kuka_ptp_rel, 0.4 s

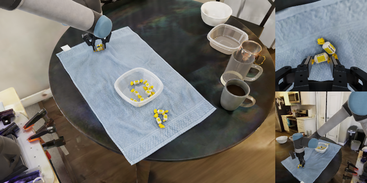R joints -164 -57 101 -134 -90 -56, 552 302 30, 1 0 -100, 95 -31 0, 33. Camera 219 -508 768, 35 51 -79, 82 -57 0

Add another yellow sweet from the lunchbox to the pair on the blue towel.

PTP_REL {A1 -0.53, A2 -3.46, A3 -0.87, A4 4.51, A5 0.06, A6 -2.60}
GRIP(33.0)
